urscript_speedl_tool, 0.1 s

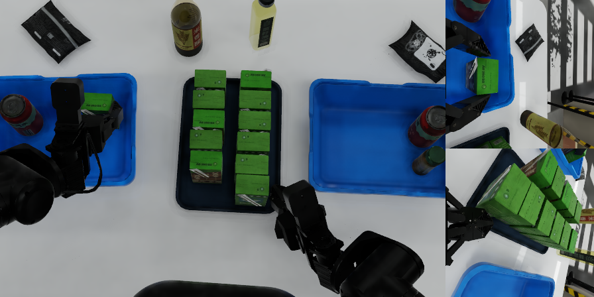R 108 1147 249, -31 69 65, 90 0 43, 0. L -254 1089 415, 4 70 71, 100 -1 -4, 70. Camera 1176, 0 96 28, 100 0 0

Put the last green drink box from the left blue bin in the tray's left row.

speedl(in_tool([0.000, 0.000, 0.000, 0.00, 0.00, 0.00]), a=5) # right
rq_move(255) # right
speedl(in_tool([-0.003, -0.004, -0.001, 0.00, 0.00, 0.00]), a=5) # left
rq_move(80) # left
